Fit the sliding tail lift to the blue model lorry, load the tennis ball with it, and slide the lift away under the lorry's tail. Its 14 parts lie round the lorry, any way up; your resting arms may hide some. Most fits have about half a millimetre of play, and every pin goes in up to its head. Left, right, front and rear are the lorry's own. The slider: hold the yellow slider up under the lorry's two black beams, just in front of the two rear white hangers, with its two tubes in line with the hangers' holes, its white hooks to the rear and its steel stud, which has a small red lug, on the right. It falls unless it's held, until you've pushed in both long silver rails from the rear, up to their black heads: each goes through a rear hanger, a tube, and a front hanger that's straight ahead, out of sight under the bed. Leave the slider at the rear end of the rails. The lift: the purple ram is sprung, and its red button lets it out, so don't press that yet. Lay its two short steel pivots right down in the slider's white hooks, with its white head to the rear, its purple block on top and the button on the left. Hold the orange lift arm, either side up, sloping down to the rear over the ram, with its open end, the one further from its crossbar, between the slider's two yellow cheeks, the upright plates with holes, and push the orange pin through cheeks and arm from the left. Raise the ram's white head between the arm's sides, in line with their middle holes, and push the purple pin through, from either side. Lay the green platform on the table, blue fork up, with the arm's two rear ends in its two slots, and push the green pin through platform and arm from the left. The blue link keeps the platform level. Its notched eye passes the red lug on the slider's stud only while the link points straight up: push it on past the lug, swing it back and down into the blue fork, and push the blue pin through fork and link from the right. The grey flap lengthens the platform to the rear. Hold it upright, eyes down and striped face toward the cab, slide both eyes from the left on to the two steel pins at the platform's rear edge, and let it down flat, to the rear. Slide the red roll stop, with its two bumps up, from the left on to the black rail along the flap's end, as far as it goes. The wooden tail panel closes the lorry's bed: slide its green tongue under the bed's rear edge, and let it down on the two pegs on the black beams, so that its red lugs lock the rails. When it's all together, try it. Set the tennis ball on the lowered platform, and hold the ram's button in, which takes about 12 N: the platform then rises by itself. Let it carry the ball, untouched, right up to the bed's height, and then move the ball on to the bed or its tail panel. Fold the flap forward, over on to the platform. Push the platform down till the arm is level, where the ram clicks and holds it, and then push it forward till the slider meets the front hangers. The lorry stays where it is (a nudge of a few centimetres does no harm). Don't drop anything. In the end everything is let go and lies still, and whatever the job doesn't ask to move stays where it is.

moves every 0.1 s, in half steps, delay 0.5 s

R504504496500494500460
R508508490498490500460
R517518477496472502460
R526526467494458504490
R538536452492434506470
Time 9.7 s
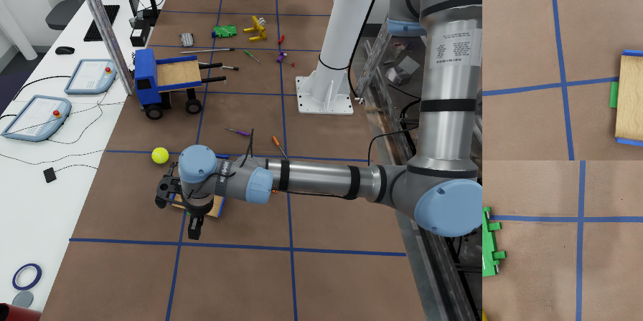C555 R492699729506600496502504600088 L471688335490599504515498599087

R545544442488414509486
R551550436486396511495
R553552431485384513495
R555554431483376513500
R555552431481372515500
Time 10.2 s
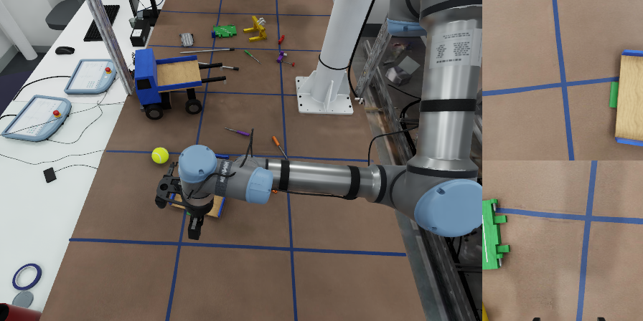C555 R494701727506600495492505600052 L471688335490599504515498599087

R555552431481370515500
R555552431479370517500
R555552429479372517500
R555552429477372517500
R555552431479380517500
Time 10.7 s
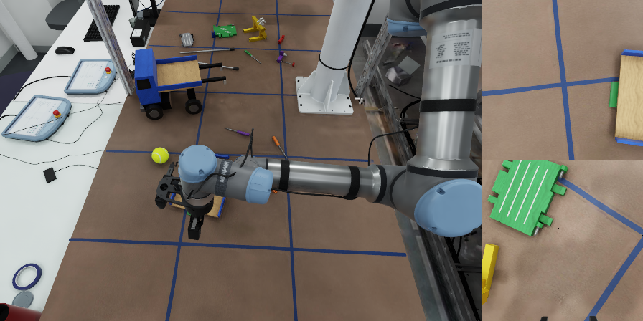C555 R501709718504599491442510581042 L471688335490599504515498599087

R555552433479386517500
R551548440481404515500
R546544446483420513500
R538534456486440509500
R528528467490456506500
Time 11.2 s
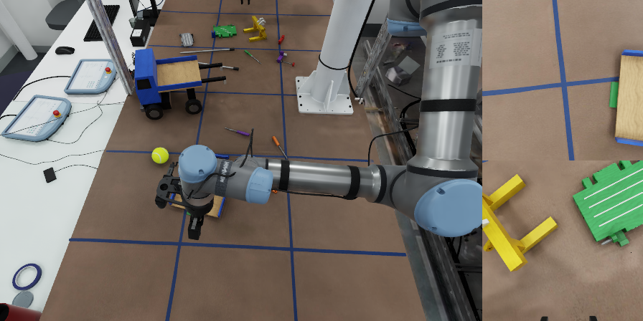C555 R509716707505598483404509526042 L471688335490599504515498599087

R519518479494472504500
R513512487496484502500
R508506494498492502500
R504504498
R504502498
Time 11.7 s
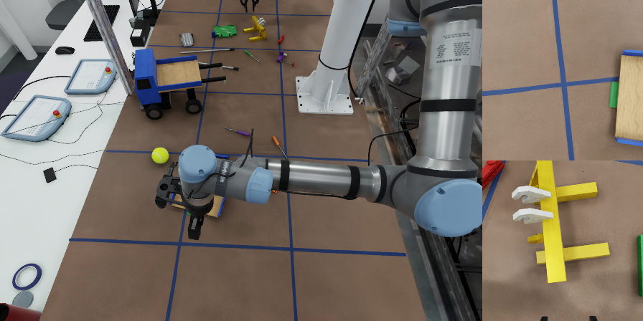C555 R516723699507597477403502477042 L471688335490599504515498599087

hold
hold
hold
hold
hold
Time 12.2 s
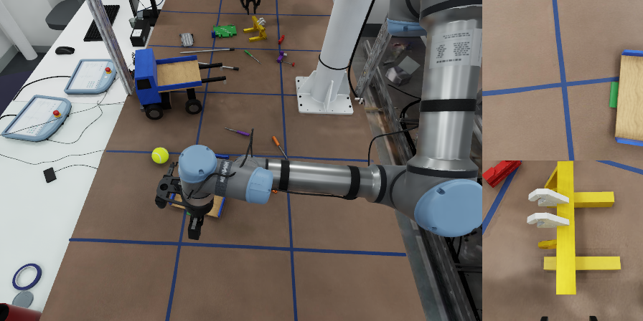C555 R518725696508597475405500468042 L471688335490599504515498599087

hold
R502490498
R504482494
R505468476
R506458460502500500500
R514464447
R523474439
R525492439500500500500
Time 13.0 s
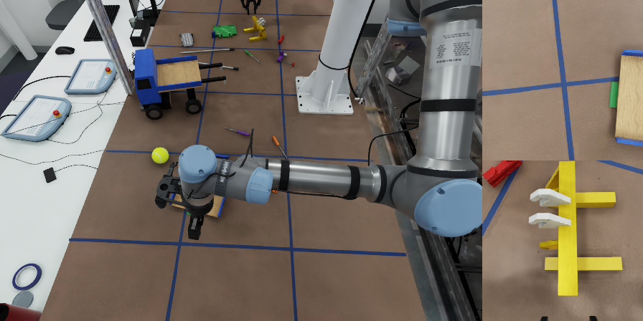C555 R518725696508597475405500468042 L471688335490599504515498599087

R525508441
R520530449
R514546459
R510560467
R509568476
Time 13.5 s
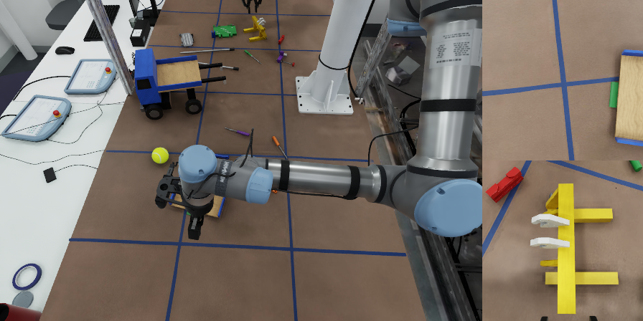C555 R520720690508597476405500468042 L471688335490599504515498599087

R505570478
R505570480
R503562482
R503554484
R501538488
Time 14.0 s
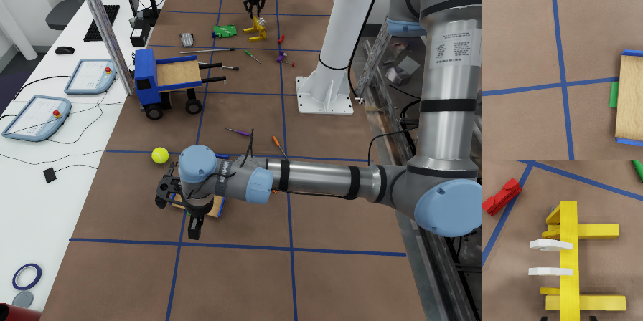C555 R523725683508597476405500468042 L471688335490599504515498599087

R502524492
R500512494
R498506496
R498502496
hold
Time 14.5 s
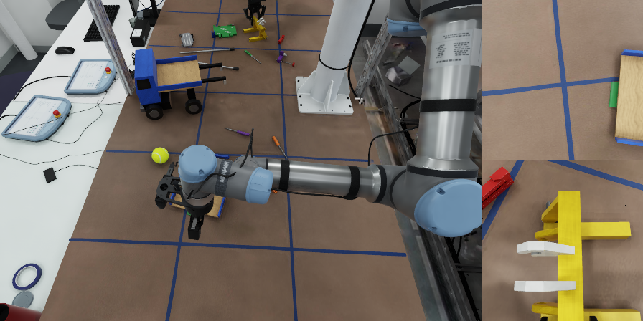C555 R524734681508597476405500468042 L471688335490599504515498599087

hold
hold
hold
R500500500498500500460 L504500510500500500460
R500500500498500500460 L507500518500502502460
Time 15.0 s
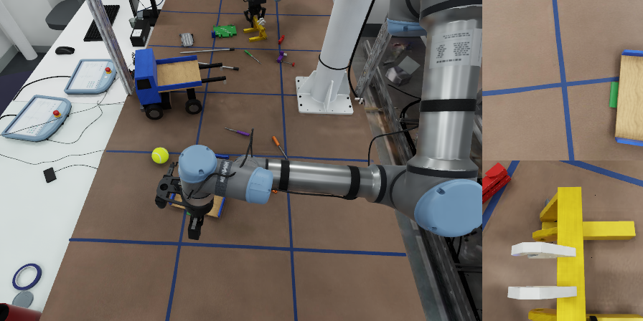C555 R524737680508597476405500468042 L471688335490599504515498599087

R500500502498500500460 L518500545500504502460
L527500571498508504490
R500498502500500500472 L543498610498512506466
R500498500500500500479 L557496641498514510482
R500488500500500500479 L568496671501518514495
R500478500500500500479 L577494693503522516495
R500456500500498500490 L584494708505526518500
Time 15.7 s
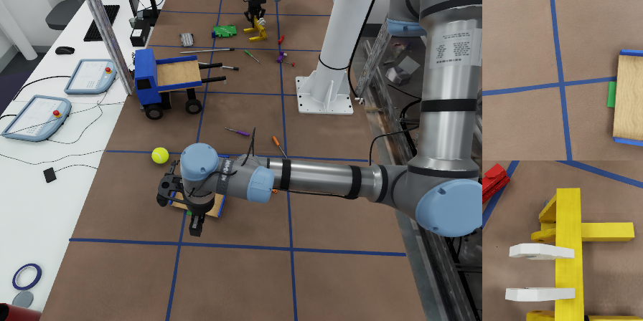C555 R524737680508596475405499468024 L472688337490599504515498599068

R502438500498496502490 L586494716509528520500
R501426486493480512490 L589494722513528519500
R503418472485466523490 L591492724517530521500
R503414440478448537490 L591492724523530521500
R506410412472438545490 L591492726529530519500
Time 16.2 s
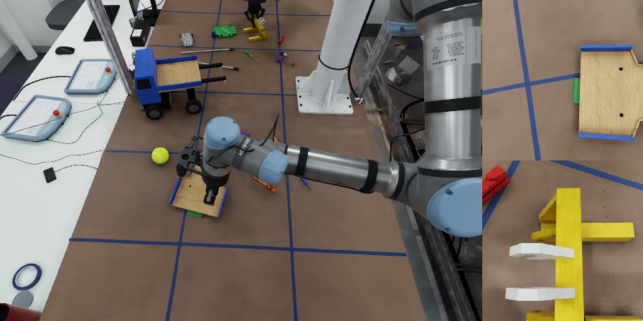C555 R524736680508596475405499468021 L480688358484599504523499597042

R508408381466430554490 L591492726535530516500
R511408357463428558490 L593490726541530514500
R512408335457428560490 L593490726547528512500
R514408321453430560490 L595490726551528510500
R517408305449432560490 L595490726556526503500
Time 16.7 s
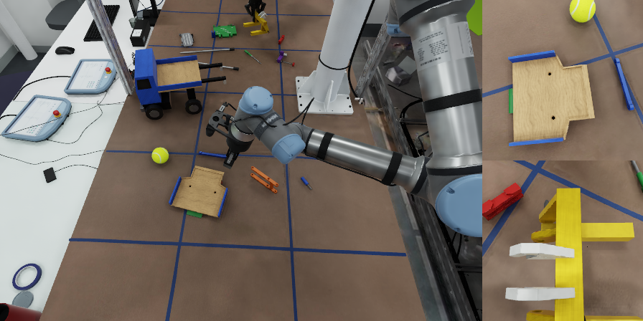C555 R524725676503595470410490457021 L493687391475596514537496593042

R516406293447434561490 L595490726560526499500
R518406283443438561490 L595490726564526495500
R520406277441440559490 L595492724566524489500
R521406273439444557490 L597490724567524483500
R521406273436448553490 L597490724569522479500
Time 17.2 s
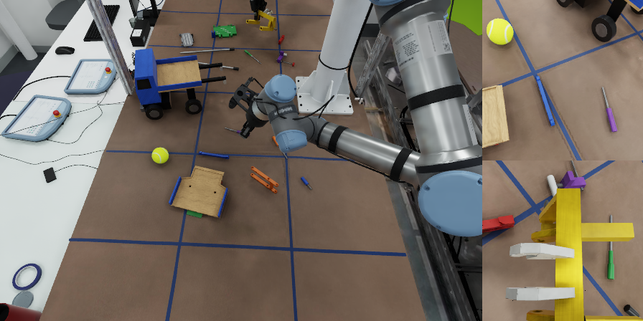C555 R525712655491586450439456434021 L506686424472589537552481583042

R521406271434454551490 L597490724569522473500
R521406271434458547490 L597490724569522469500
R522408277436462543490 L597490724568522465500
R520408283438466539490 L597488724566522461500
R519414301443472533490 L597488722564520457500
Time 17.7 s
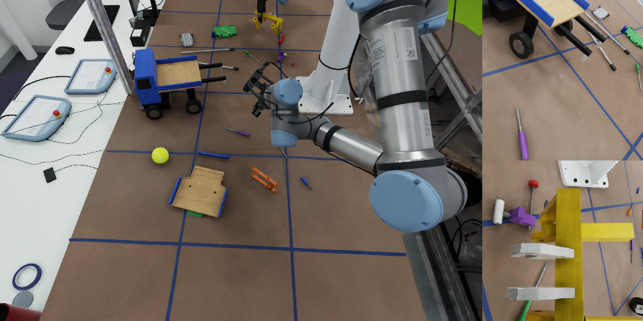C555 R527698623488564424480424439021 L520685458481572567561455565042

R517420317447476529490 L597488722562520455500
R515432345457482522490 L594488716558520455500
R514442369465486518490 L592488712554518455500
R509454401475490513490 L585490694546518460500
R507466428480494509490 L578490679538516464500
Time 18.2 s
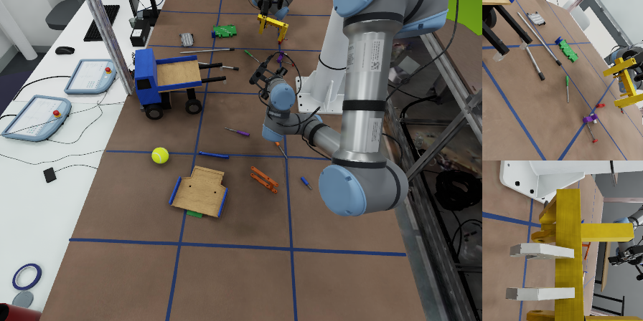C555 R529684589495533406512406467021 L534684492500545589557427537042

R506478454488496507490 L567492649531512471500
R503486472492498502490 L556492626525510475500
R503492484 L543494596517508481500
R502496492 L531496573513506485500
R502498494 L522498547508504492500
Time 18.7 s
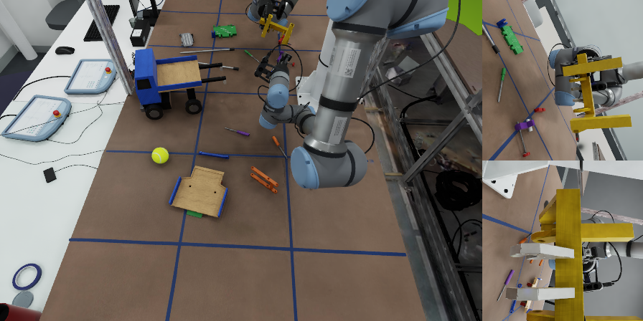C555 R531674567502512401525404489021 L547682524516515598540409508042

L513498527506502494500
L509500516
L504500508
L504500504
hold
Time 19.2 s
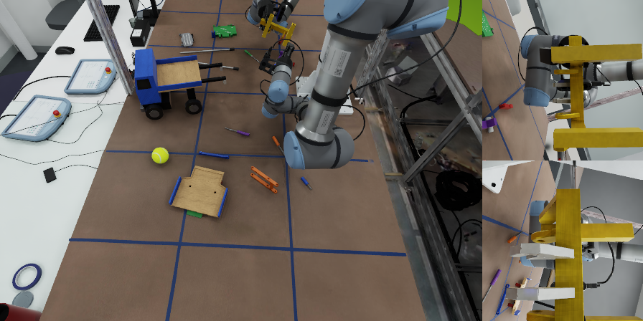C555 R532672562503508400527404493021 L555681542522501598529404495042

hold
hold
hold
hold
hold
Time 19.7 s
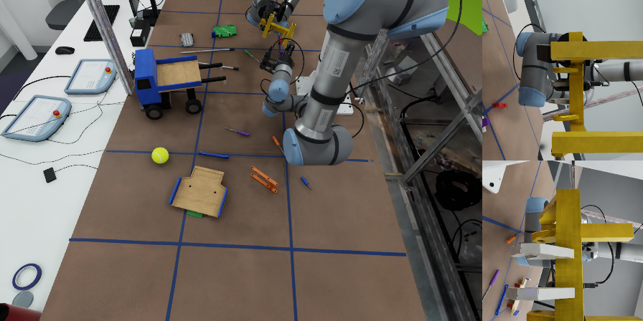C555 R532672562503507400527404494021 L556681544522499597527404493042

L492492500
L484484501
L460464508
L439446513
L419450532
L412460546
L417480570498500500500
L428500587
L448502593
L468500594
L486498589
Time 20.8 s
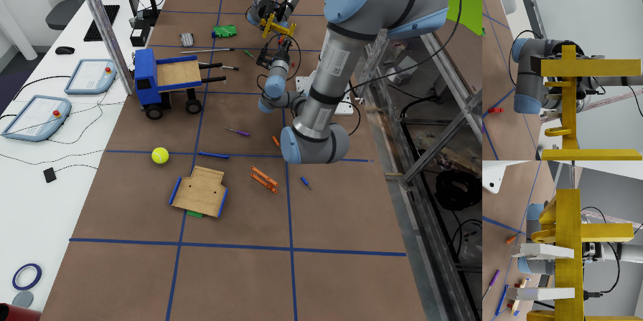C555 R532672562503507400527404494021 L552677546523498597526404492042

L498496584
L503498570
L509498560
L508500542
L505500526
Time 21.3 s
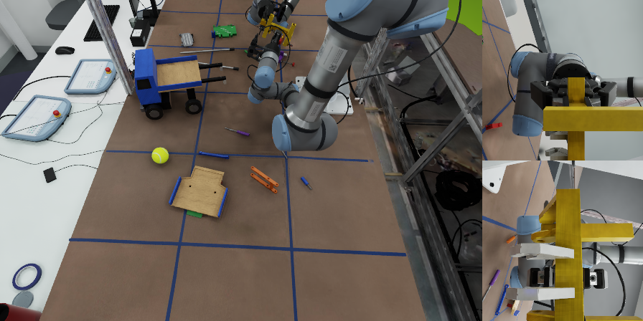C555 R532672562503507400527404494021 L542675559523499597526404493042

L503500514
L500500508
hold
hold
hold
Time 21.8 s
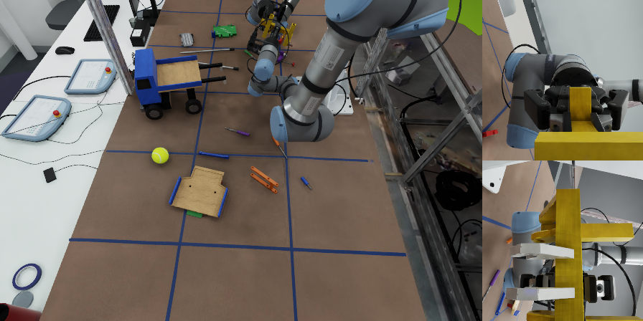C555 R532672562503507400527404494021 L542675569523499597526404493042

L500500500500500500460
L500500500500500500460
L500500498500500500460
hold
L500500498500500500469
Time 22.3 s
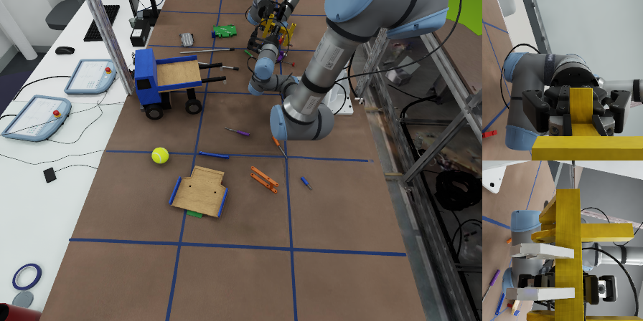C555 R532672562503507400527404494021 L542675570523499597526404493042

L500502498498500500479
L500502498498500500479
L500502498498500500479
hold
hold
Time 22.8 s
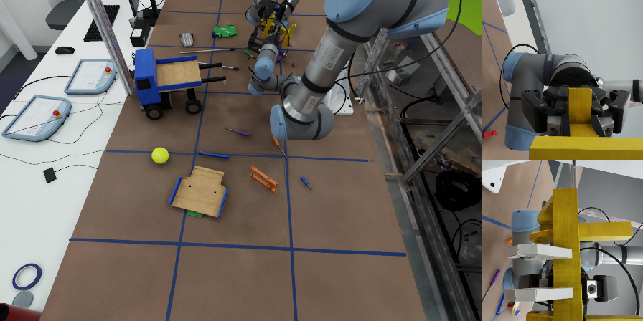C555 R532672562503508400527404493021 L542675570523499597526404493021

hold
hold
hold
hold
hold
